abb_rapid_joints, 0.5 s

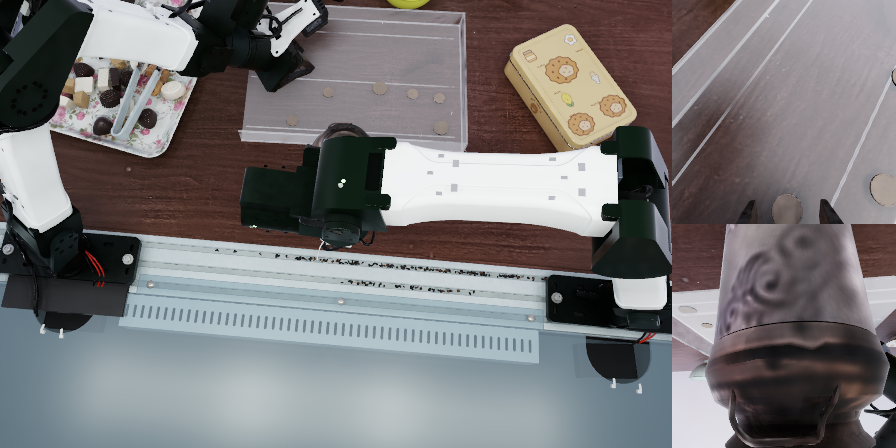R joints 89 120 108 -76 46 -90, 136 6 163, 72 -1 -70, 3 100 3, 17. L joints -36 111 57 6 14 14, 353 95 26, 39 -57 -72, -83 -56 0, 34. Camera -166 5 817, 30 1 -95, 9 -100 2
T_ROB_R: MoveAbsJ [88.6,119.9,107.6,-75.8,46.1,-90.3], vmax, fine, tool0;
T_ROB_R: g_MoveTo 17.1;
T_ROB_L: MoveAbsJ [-36.5,111.2,56.9,6.3,13.8,14.3], vmax, fine, tool0;
T_ROB_L: g_MoveTo 34.4;

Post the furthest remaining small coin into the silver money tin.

T_ROB_R: MoveAbsJ [88.8,119.1,108.9,-76.0,45.6,-89.5], vmax, fine, tool0;
T_ROB_R: g_MoveTo 12.3;
T_ROB_L: MoveAbsJ [-36.4,111.2,56.8,6.5,14.2,14.4], vmax, fine, tool0;
T_ROB_L: g_MoveTo 35.3;
